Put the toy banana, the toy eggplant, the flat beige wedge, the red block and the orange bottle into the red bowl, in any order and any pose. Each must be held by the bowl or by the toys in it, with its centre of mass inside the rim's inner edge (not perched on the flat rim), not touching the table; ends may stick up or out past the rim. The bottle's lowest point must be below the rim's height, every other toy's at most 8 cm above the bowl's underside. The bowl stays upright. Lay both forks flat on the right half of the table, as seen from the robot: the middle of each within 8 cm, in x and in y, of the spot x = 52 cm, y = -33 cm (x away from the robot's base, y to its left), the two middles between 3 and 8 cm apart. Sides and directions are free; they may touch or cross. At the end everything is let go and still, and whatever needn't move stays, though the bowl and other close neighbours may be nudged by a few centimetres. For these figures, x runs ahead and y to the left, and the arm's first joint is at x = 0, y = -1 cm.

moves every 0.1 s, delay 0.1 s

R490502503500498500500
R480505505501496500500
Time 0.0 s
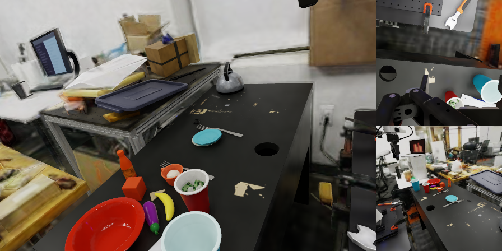C528 R544516346505598483459487410088e657443328

R454511512502490501500
R431515517503484501500
R412520522504477500500
R402524524504472500500
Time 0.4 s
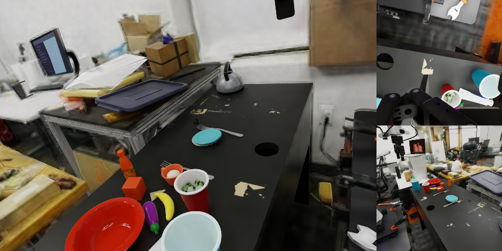C528 R534519349503599486468488406088e648440331

R392529525504468500500
R386533526505466500500
R387535525505465501500
R390537524504464502500
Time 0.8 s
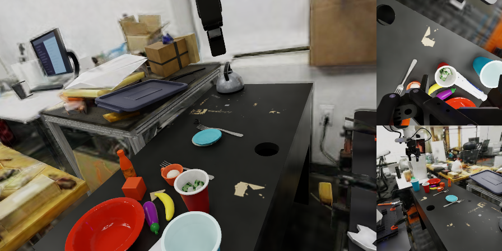C528 R507528356505600493497493400088e620434340

R394540523503465503500
R398542523503467504500
R406542522503471504500
R413542520502475504500
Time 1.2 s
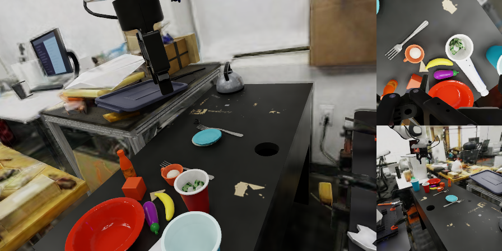C528 R480541363504600497531496405088e593439348

R430535515502482503500
R444527511501487502500
R466513506501492502500
R483501503501495502500
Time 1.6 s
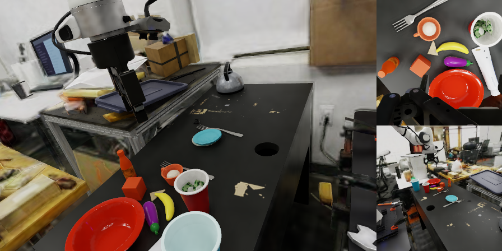C528 R463553367503600499547498412088e576448353

R491495502501497502500
R494492501501498502500
R494492501501498502500
R495493501
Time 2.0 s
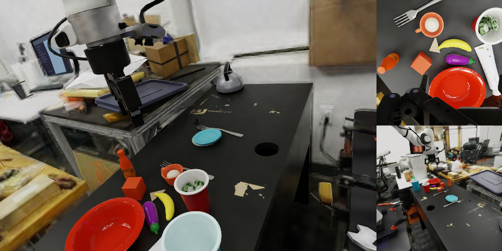C528 R461554367502600498548498412088e573449353

R495493501
R495493501
R496494501
R497496501
R499498501
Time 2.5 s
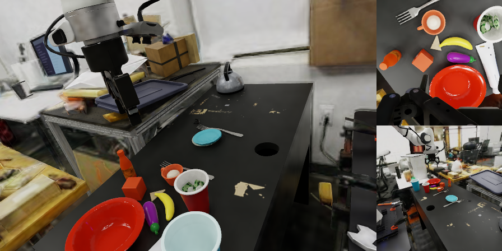C528 R460553367501600499549498413088e573449353

hold
hold
hold
hold
R502507500500505500460
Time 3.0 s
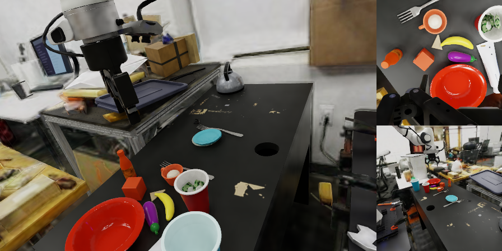C528 R459552367501600499550499413088e574449353

R502514499500509500460
R504528498500523500460
R506541497500535500461
R503554497500548499470
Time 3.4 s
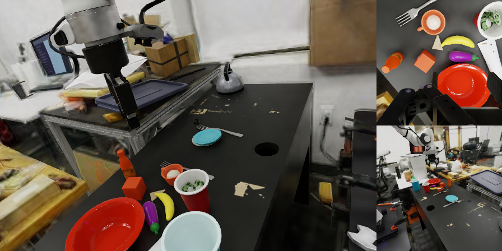C528 R459555367500600499540499408061e573450353

R499561497500557499480
R499562497500563499490
R500560497499566500500
R502559496499567500500
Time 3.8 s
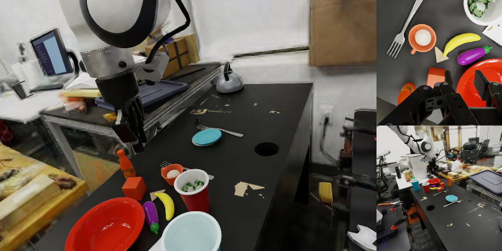C528 R460571367500600501487501401036e568454352

R503559497499567500500
R503557497499556500500
R502556498499546500500
R502548498499530500500
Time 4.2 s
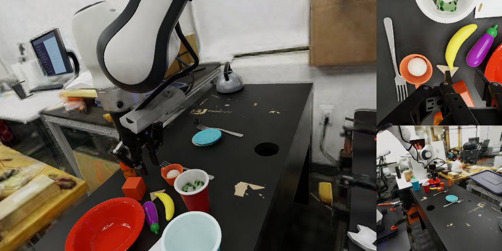C528 R461587366500600500433500426036e562459350

R502539499499518499500
R505523499499510499500
R508510499499507499500
R506503499499505500500
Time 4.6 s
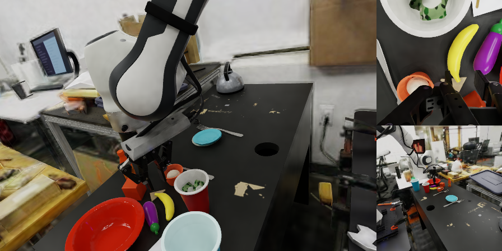C528 R461597366500600500422500437036e557464349

R506502498499505500500
R506502498499504500500
R507502497499504499500
R507502497499504499500
